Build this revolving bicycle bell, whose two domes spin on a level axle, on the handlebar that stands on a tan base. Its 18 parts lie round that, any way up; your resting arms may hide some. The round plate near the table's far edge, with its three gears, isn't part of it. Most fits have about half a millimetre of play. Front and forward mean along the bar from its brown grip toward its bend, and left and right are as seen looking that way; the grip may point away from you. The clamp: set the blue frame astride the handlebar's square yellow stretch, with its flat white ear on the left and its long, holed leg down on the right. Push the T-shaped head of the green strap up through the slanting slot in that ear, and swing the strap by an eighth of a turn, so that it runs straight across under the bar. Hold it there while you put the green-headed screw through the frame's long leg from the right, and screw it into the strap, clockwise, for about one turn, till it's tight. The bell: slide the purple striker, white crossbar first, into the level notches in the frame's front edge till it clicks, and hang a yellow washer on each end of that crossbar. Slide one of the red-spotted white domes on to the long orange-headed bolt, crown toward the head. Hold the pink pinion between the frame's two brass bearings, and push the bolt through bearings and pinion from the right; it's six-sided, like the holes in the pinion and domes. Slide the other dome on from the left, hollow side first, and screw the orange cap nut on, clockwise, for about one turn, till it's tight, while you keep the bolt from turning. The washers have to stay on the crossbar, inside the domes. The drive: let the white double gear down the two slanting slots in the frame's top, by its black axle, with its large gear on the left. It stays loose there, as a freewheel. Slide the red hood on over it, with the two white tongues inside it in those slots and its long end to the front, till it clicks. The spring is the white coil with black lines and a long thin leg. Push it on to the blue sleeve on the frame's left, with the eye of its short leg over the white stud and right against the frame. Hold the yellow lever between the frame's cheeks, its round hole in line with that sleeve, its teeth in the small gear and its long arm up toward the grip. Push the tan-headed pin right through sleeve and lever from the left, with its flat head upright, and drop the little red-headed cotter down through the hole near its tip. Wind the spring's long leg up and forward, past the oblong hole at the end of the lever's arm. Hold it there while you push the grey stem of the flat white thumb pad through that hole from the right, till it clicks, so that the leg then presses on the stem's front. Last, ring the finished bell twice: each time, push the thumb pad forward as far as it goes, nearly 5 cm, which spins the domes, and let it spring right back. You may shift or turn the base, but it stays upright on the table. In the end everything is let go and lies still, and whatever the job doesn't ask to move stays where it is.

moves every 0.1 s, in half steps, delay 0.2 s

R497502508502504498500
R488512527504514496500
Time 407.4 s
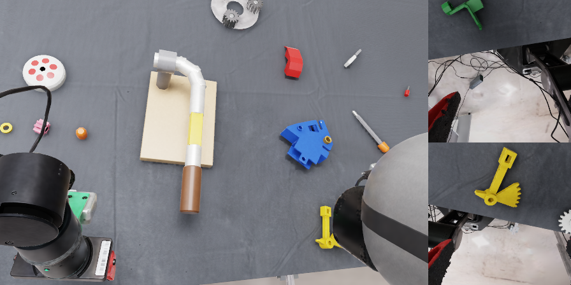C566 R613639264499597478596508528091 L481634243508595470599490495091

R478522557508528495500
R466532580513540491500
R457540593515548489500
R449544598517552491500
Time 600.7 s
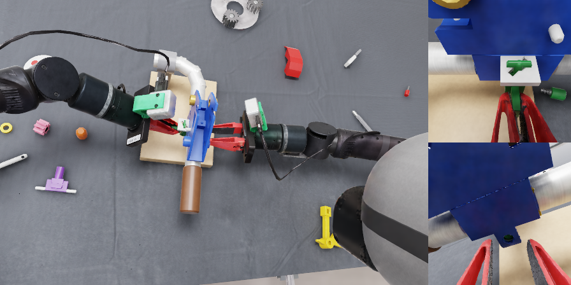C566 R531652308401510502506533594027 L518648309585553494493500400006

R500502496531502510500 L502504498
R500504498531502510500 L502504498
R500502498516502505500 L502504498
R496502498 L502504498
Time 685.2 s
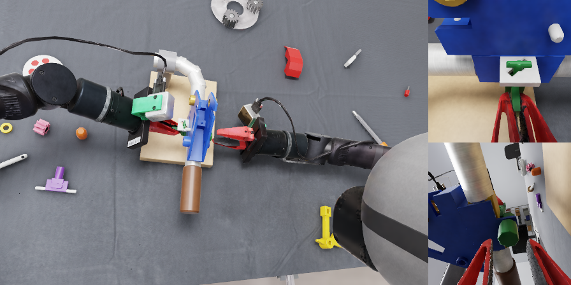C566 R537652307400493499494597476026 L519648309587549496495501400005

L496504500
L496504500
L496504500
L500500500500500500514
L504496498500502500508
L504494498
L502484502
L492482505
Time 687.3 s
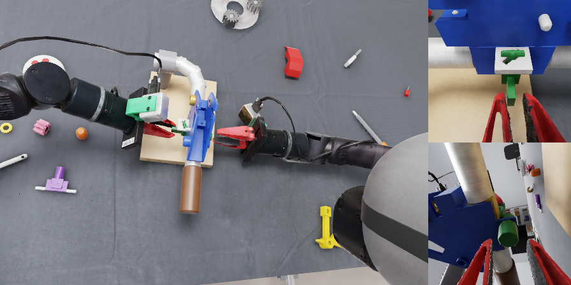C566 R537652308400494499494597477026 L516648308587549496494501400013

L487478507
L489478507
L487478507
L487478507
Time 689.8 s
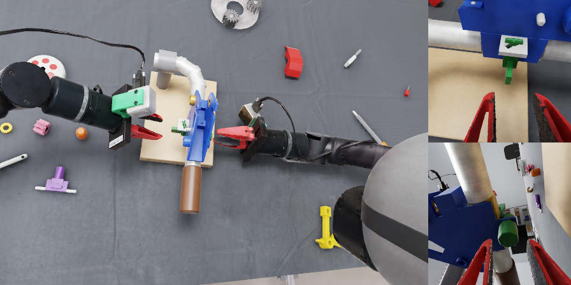C566 R537652308400494499494597477026 L508645307583555503508493401030

L472504494493482512500
L473504492493480512500
L474504494495482512500
L473504492495482512500
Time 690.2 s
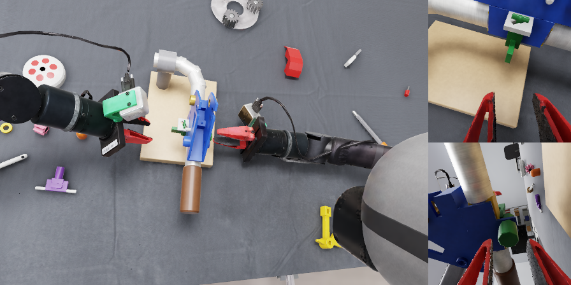C566 R537652308400494499494597477026 L503646306578562510523486404030

L473504492493480514500
L473504492493482512500
L473504492493484512500
L471506490491482513500
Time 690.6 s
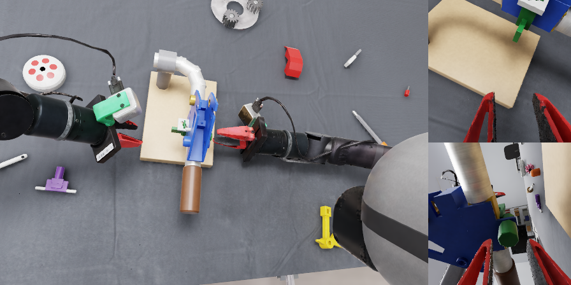C566 R537652308400494499494597477026 L498647304571569516538483409030

L475504492493482514500
L475504492495482514500
L473504492493482514500
L475504492493484512500
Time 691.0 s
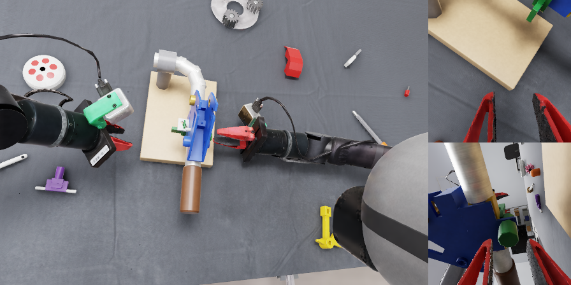C566 R537652308400494499494597477026 L493648302562576520552480417030

L474502494493484512500
L473504492491480513500
L475504492493482512500
L477504492495484512500
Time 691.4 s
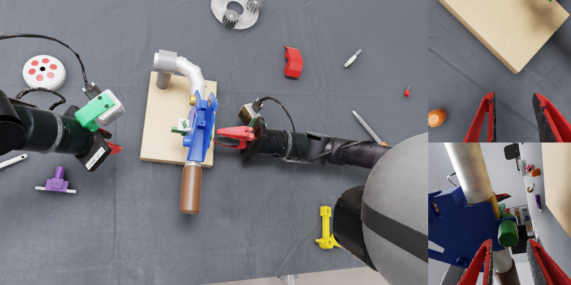C566 R537652308400494499494597477026 L487650300552583521565478428030

L473504492493482514500
L474502494493484512500
L476502494493482512500
L473504492491480513500
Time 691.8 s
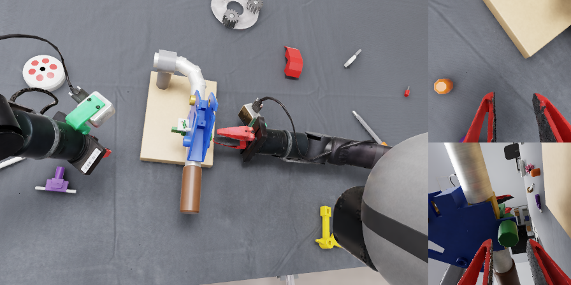C566 R537652308400494499494597477026 L482651298542588522576479438030

L477502492493484512500
L476502494493482512500
L474504494491480513500
L478502496493484512500
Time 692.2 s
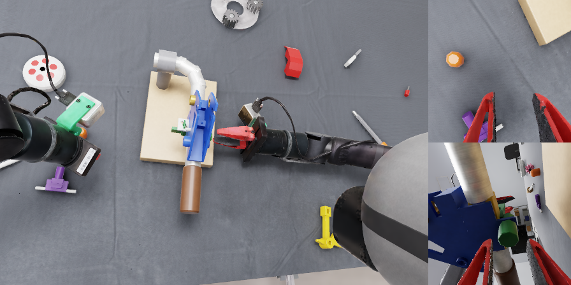C566 R537652308400494499494597477026 L477652296532593520586481452030

L482502497493484510500
L478504494493482512500
L478504494493484512500
L480504497493486512500
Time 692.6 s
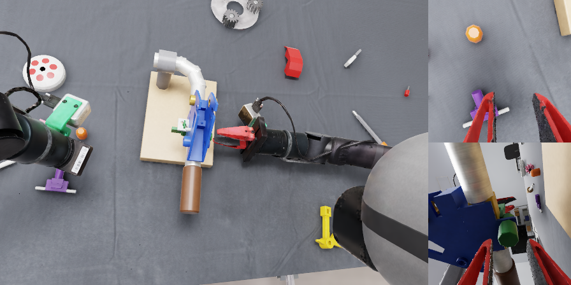C566 R537652308400494499494597477026 L471653293521596517593486467030

L480504497493484512500
L482504497493484510500
L488504499496490506500
L490506499496490506500
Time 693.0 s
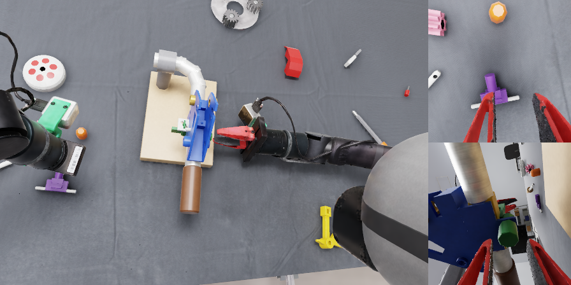C566 R537652308400494499494597477026 L466653291512599512597491479030

L488508497493488508500
L490508497493490508500
L492510495494490506500
L492510495494490504500
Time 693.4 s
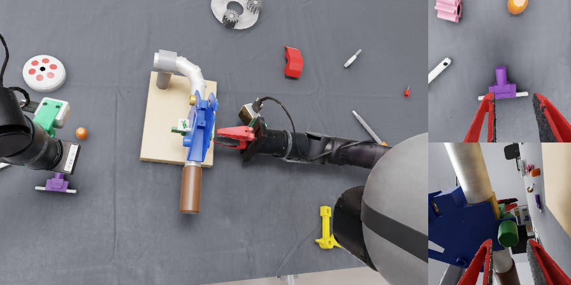C566 R537652308400494499494597477026 L463654291506599509599495486030

L496508496496494504500
L498510496
L502512498
L500514500498498500500
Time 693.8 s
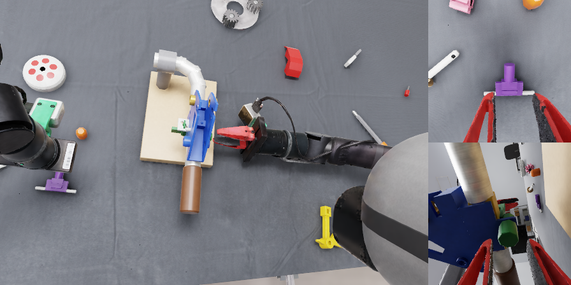C566 R537652308400494499494597477026 L462655290503600507600498491030

L500514500
L502512500
L502512500
L502512502500500502500
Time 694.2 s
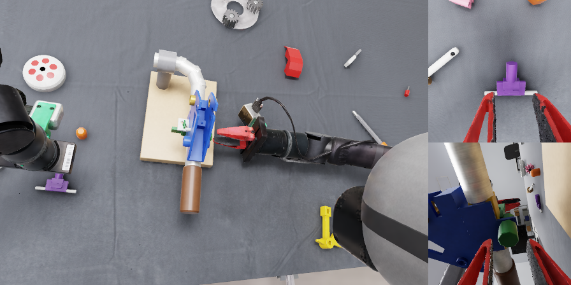C566 R537652308400494499494597477026 L461657289503600505600498493030

L500510502
L502510502
L500510502
L500510502502498500500
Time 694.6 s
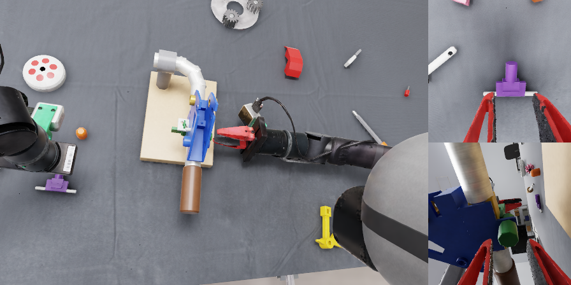C566 R537652308400494499494597477026 L461658289502600505600498493030

L500510504
L500510502
L500510502
L502510502
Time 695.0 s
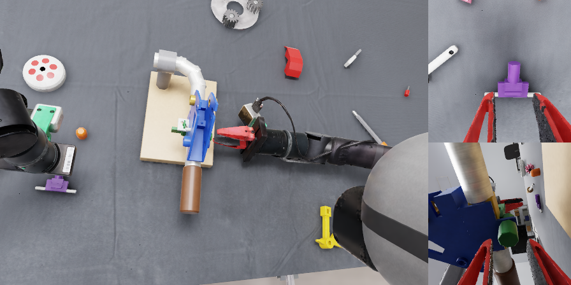C566 R537652308400494499494597477026 L461659289502600505600499494030

L500508504500498502500
L502508504
L504508504
L502506502
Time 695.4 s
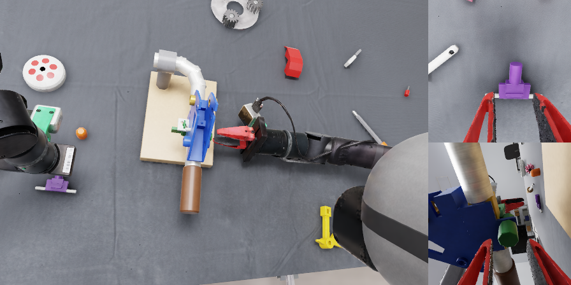C566 R537652308400494499494597477026 L461660289502600505600499495030

L500506502
L500506502
L502504502
L502502502
hold
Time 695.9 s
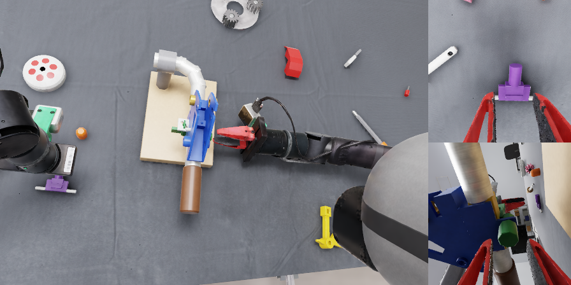C566 R537652308400494499494597477026 L461660289501600505600499495030

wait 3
L502510502
L504518502502502500500
L504520500
L506518500
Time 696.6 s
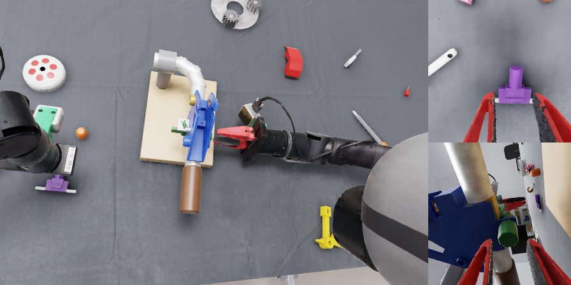C566 R537652308400494499494597477026 L461662290500600505600500494030

L504518502
L506516502502500500500
L504514500
L504512500
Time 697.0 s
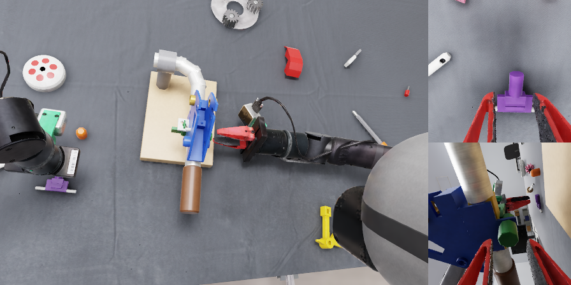C566 R537652308400494499494597477026 L461666290500600506600500494030

L502512500
L502510500
L504510500
L502508502
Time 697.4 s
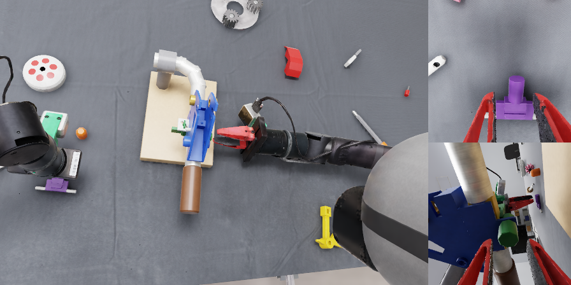C566 R537652308400494499494597477026 L461668290500600506600500494030

L504508502502502498500
L502506500
L500506498
L500506500
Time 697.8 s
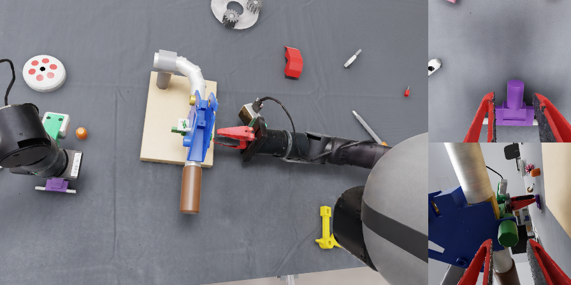C566 R537652308400494499494597477026 L462669290500600507600500494030

L500506502
L500504502
L502504500
L502504500
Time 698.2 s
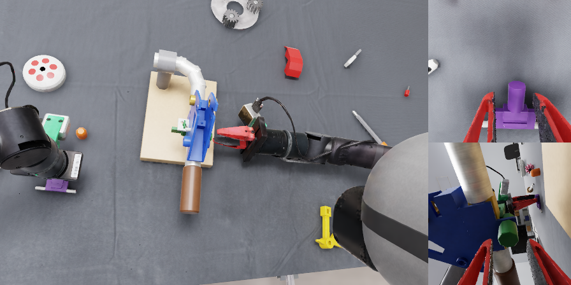C566 R537652308400494499494597477026 L462670290500600507600500494030

L502506500
L500506502
L502506502
L502504500
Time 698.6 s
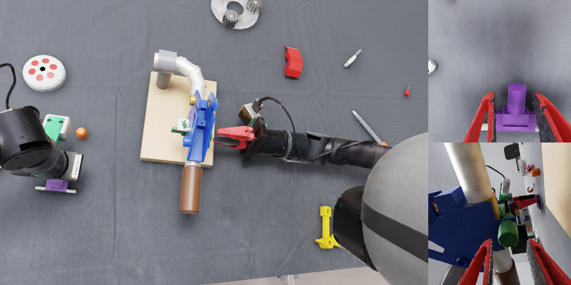C566 R537652308400494499494597477026 L461672290500600507600500494030

L502504500
L502504500
hold
hold
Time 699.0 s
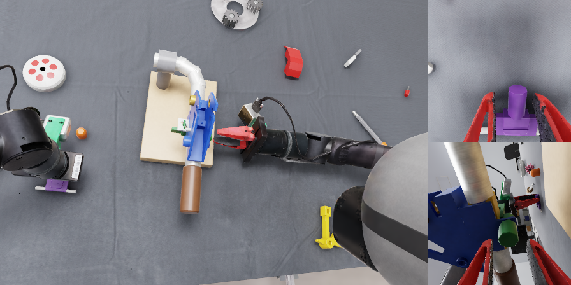C566 R537652308400494499494597477026 L461672290500600507600500494030

hold
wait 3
L500500500500500500469
L500500500500500500469
L500500500500500500483
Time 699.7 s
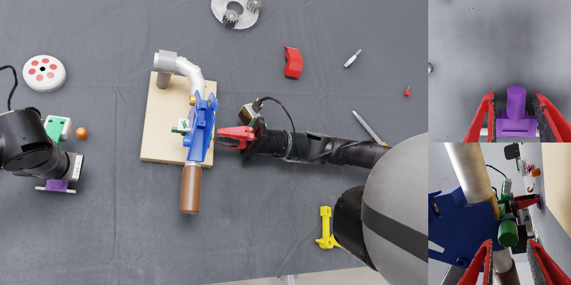C566 R537652308400494499494597477026 L462672290501600507600500494017

L500500500500500500487
L500500500500500500487
L500500500500500500487
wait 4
L500488500
L498476500
L498468502
L496464500
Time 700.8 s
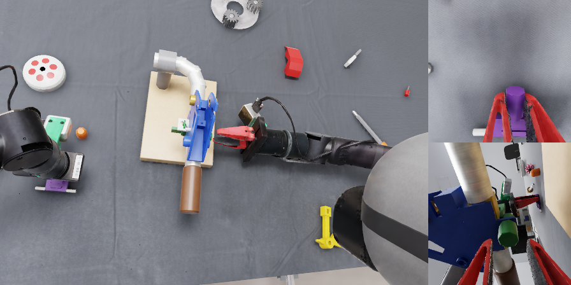C566 R537652308400494499494597477026 L462671291501600508600499493013

L496464498
L496466498
L496466498
L496466498
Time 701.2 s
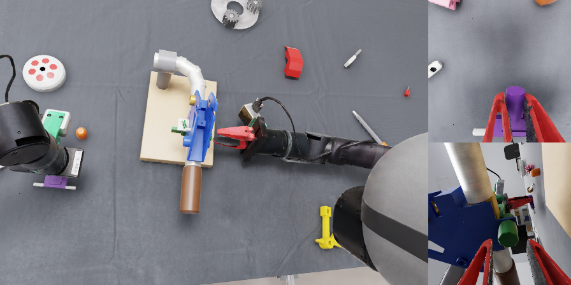C566 R537652308400494499494597477026 L462666291501600508600499493013

L496464498
L498464498
L498464498
L496464498
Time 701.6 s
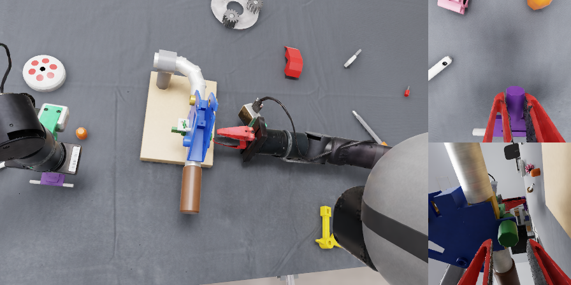C566 R537652308400494499494597477026 L462660291501600508600499492013

L496468498
L496468498
L498466496
L498464496
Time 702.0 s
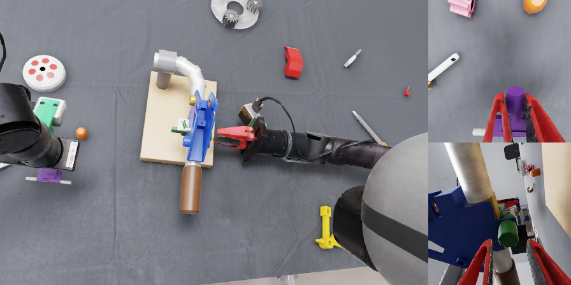C566 R537652308400494499494597477026 L462654291501600508600499492013

L498464496
L496466498
L496464498
L496474498
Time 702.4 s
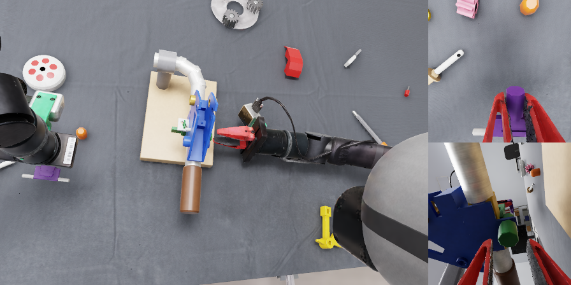C566 R537652308400494499494597477026 L462648291501600508600499493013

L498474498
L498470494
L498464496
L498464496
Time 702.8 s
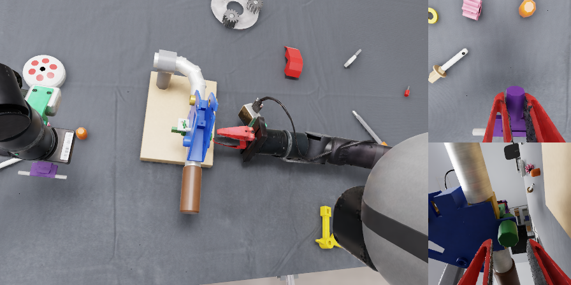C566 R537652308400494499494597477026 L462643291501600508600499492013

L498474496
L498486498
L498494496
L498496494
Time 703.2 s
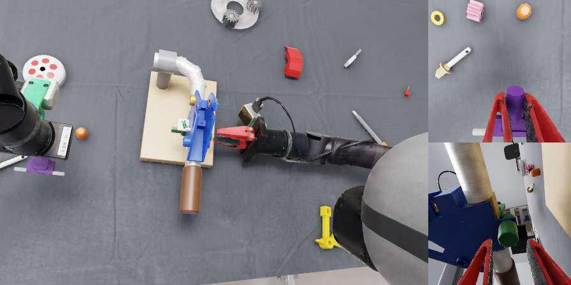C566 R537652308400494499494597477026 L462639291501600508600499493013

L498496494
L498496494
L498496498
hold
hold
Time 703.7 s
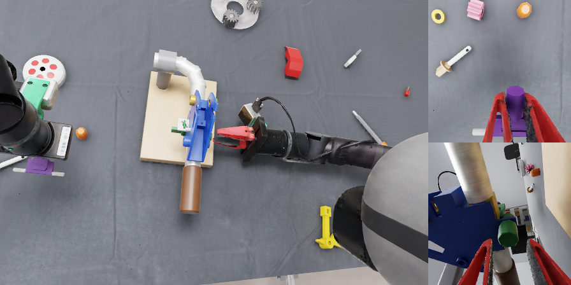C566 R537652308400494499494597477026 L462639291501600508600499493013

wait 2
L504500506
L512502525498498502490
L526504554
L548506584
L569504601498504500490
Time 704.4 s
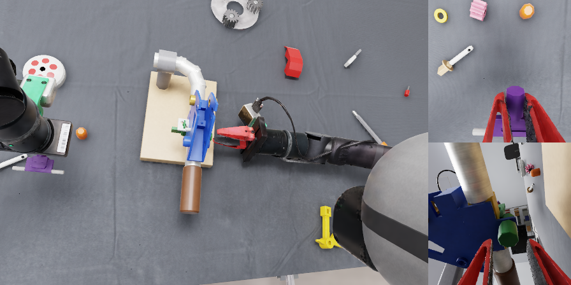C566 R537652308400494499494597477026 L463639295500600506600500495013

L588502611
L612498617498504498490
L630494612498506500490
L645492605498506500490
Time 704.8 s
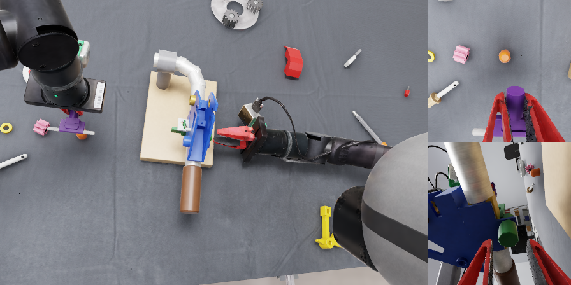C566 R537652308400494499494597477026 L476640316500600505600500496013

L656488592496506500490
L657486574496506500490
L652484557498506500490
L642484539
